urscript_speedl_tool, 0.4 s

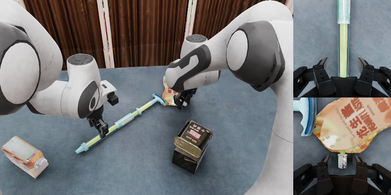R 164 794 703, -1 100 0, 72 1 69, 45. L -181 748 532, 0 100 0, 66 0 -75, 60. Camera 814, 0 73 68, 100 0 0

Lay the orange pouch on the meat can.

speedl(in_tool([0.001, 0.001, 0.003, 0.00, 0.00, 0.00]), a=5) # right
rq_move(241) # right
speedl(in_tool([0.000, 0.000, 0.000, 0.00, 0.00, 0.00]), a=5) # left
rq_move(76) # left
